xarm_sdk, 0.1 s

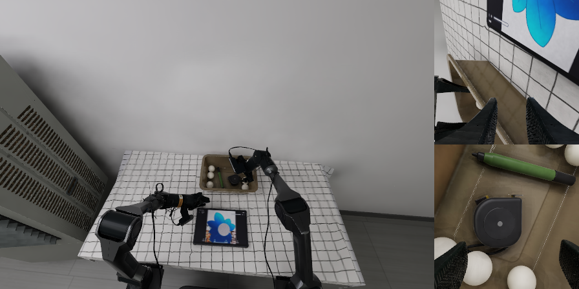R 485 -76 89, 16 35 -92, 84 45 31, 79. L 305 87 99, 28 -78 -57, -12 56 -82, 24. Camera -44 13 936, 65 4 -76, 8 -100 1
right.set_servo_cartesian([485.3, -76.0, 89.4, 161.3, -13.1, 122.3])
right.set_gripper_position(673)
left.set_servo_cartesian([305.1, 86.5, 99.2, -124.6, 3.7, -162.8])
left.set_gripper_position(204)

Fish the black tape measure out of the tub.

right.set_servo_cartesian([481.3, -62.9, 59.0, 163.7, -17.0, 121.1])
right.set_gripper_position(684)
left.set_gripper_position(200)
